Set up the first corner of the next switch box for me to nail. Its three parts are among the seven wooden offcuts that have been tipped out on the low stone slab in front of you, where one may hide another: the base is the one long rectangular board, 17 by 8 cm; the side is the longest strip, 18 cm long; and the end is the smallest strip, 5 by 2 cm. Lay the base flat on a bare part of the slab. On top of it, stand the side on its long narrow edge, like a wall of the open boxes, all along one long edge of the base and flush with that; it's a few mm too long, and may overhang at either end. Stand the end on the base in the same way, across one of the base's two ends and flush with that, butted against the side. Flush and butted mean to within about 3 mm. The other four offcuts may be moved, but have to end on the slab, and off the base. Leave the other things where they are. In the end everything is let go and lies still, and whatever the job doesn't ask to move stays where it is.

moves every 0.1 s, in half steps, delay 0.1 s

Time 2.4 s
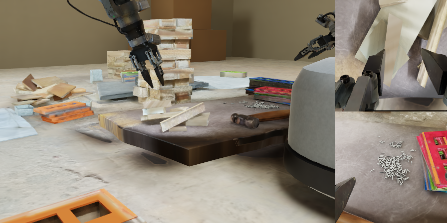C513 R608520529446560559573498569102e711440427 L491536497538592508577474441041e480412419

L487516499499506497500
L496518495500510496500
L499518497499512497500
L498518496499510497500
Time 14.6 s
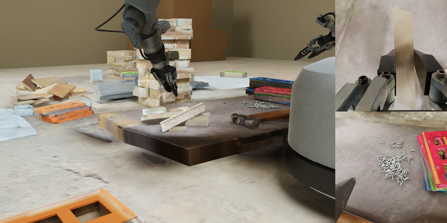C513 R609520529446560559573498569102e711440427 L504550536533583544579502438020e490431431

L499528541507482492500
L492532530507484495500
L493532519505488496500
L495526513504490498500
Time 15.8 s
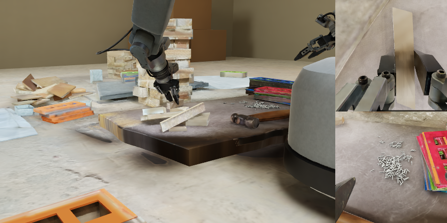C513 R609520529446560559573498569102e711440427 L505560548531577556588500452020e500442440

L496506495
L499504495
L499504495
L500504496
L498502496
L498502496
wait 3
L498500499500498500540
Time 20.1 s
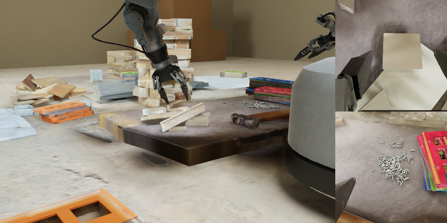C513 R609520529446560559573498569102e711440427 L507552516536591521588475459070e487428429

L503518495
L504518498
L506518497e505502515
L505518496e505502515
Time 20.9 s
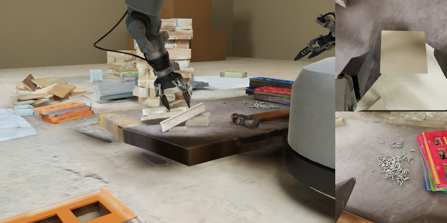C513 R609520529446560559573498569102e711440427 L508558516536591521588475459070e489430431

hold
hold
L501502498497500501494
L501502498498500499494
L503500499500500500487
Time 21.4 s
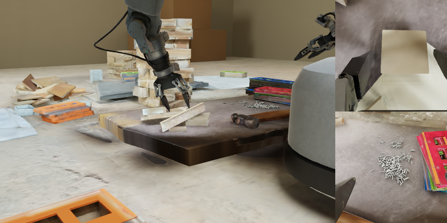C513 R609520529446560559573498569102e711440427 L508558516536591521588475459067e489430432

L498500499500500500487
L501498498500500500487
L500500500500500500487
L500500500500500500487
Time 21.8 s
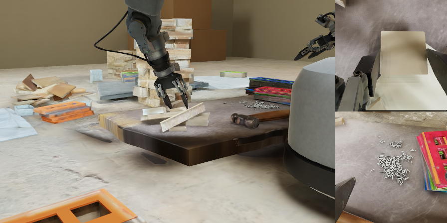C513 R609520529446560559573498569102e711440427 L508558516536591521588475459051e489430432

L500500500500500500487
L500500500500500500494
L500500500500500500494
L499486502500500500494
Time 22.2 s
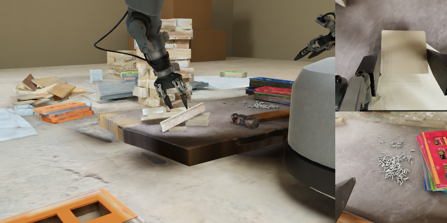C513 R609520529446560559573498569102e711440427 L508558516536591521588475459050e489430432

L498472503500500500504
L498456508
L499446509
L502464508
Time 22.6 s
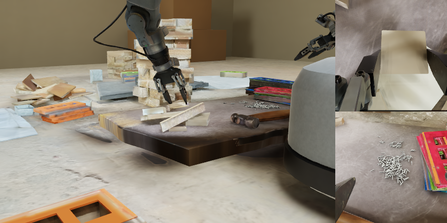C513 R609520529446560559573498569102e711440427 L508553515536591520588474460050e488427430

L503486506
hold
hold
hold
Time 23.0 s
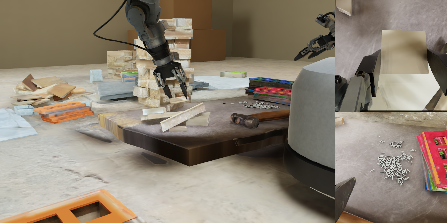C513 R609520529446560559573498569102e711440427 L508550516536591521588475459050e486425429

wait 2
L473508514510508503500
L447514527519518507500
L448514518514512508500
L445516519514510508500
L448518525518516506500
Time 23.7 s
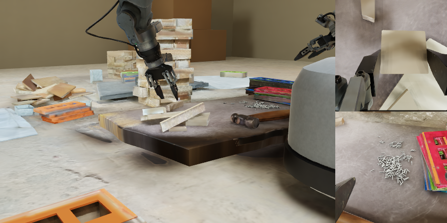C513 R609520529446560559573498569102e711440427 L500551521534590528584484448050e487426431

L449518516513512505500
L458524508510510506500
L473528507510510506500
L480530502509508505500
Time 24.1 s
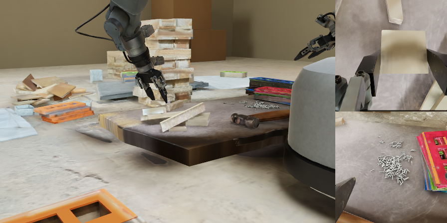C513 R609520529446560559573498569102e711440427 L492554526534588534579493439050e490429435

L481524501507506504500
L483518502505506503500
L487516502505506503500
L492512498
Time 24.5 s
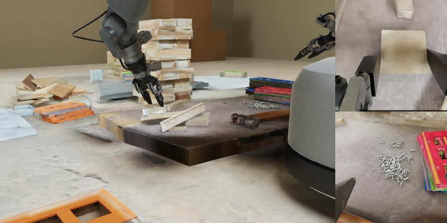C513 R609520529446560559573498569102e711440427 L489558527534586538576499434050e493432438

L496514495
L498514499
L499516497
L500514496
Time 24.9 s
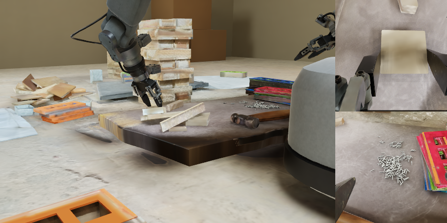C513 R609520529446560559573498569102e711440427 L488560527533586538575500434050e495434439

L500508496
L501504498
hold
hold
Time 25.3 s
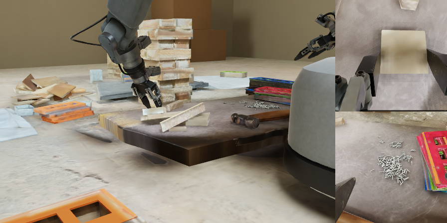C513 R609520529446560559573498569102e711440427 L488561527533586538575500434050e495435440

hold
hold
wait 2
L501502498498500499532
L501502498498500499532
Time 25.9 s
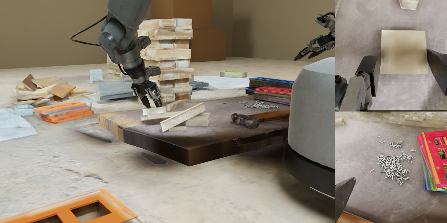C513 R609520529446560559573498569102e711440427 L488562527534586538575500434054e496435440

L500500500500500500524
L498498499500498500507
hold
hold
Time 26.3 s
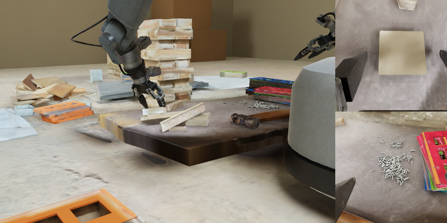C513 R609520529446560559573498569102e711440427 L489562527534586537575499434081e495435440

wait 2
L497482498
L496466495
L493452480496486500500
L500450461492470498500
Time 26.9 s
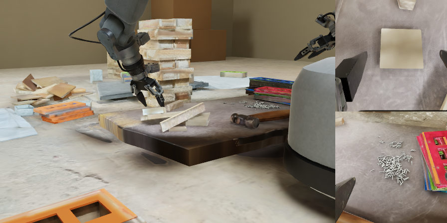C513 R609520529446560559573498569102e711440427 L487558525532587537578498437081e492432435

L512454447491468495500
L522462443491470495500
L520476470495484497500
L516478465495482497500
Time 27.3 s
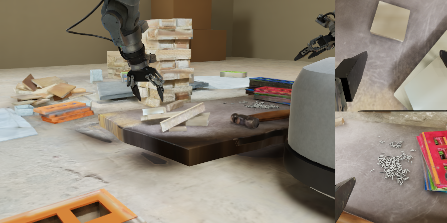C513 R609520529446560559573498569102e711440427 L486551514525589538590493457081e484423418

L508472454492472498500
L505480459495482497500
L516486468496486495500e498498455
L508486466494480499500e499496453
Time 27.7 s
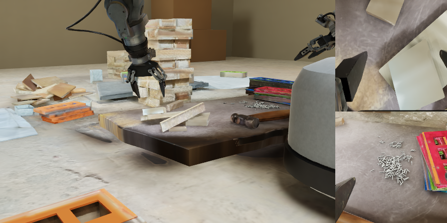C513 R609520529446560559573498569102e711440427 L486546507520591537595491470081e482420409

L505488464494482499500
L511488474497486498500
L508500479497486498500
L507510481497488498500
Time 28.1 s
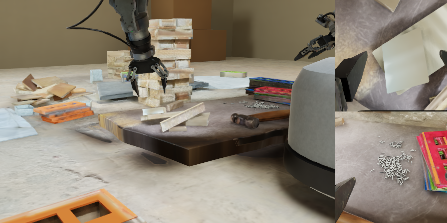C513 R609520529446560559573498569102e711440427 L486544500516592536598489484081e481419401

L506514485496490500500
L504512486496490500500e498494503
L504510489497490498500e497492505
L502510489497492501500
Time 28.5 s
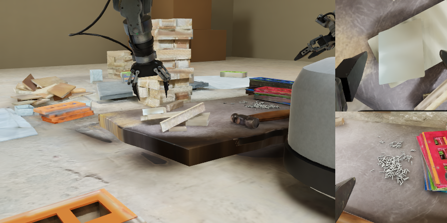C513 R609520529446560559573498569102e711440427 L487546497514593535599487494081e482419400

L501506494497494501500
L506506494
L502502497
hold
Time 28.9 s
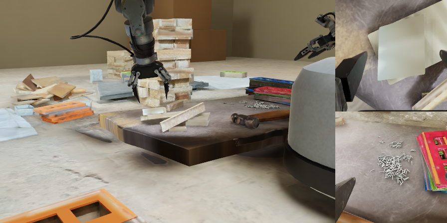C513 R609520529446560559573498569102e711440427 L487547496513593534599487498081e482419400

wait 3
L502514501
L503524502501502498500
L502526501
L498524499
L500520500500502500500
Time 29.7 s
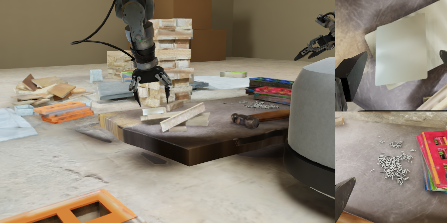C513 R609520529446560559573498569102e711440427 L488550496513593535599487497081e482421402

L502516501
L500516500e498498520
L502518501500502500500e499498522
L496512502
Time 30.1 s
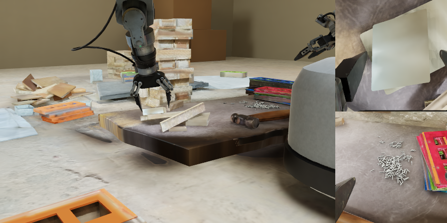C513 R609520529446560559573498569102e711440427 L489554496514593535599486497081e482422404

L495504501
L496500502
hold
hold
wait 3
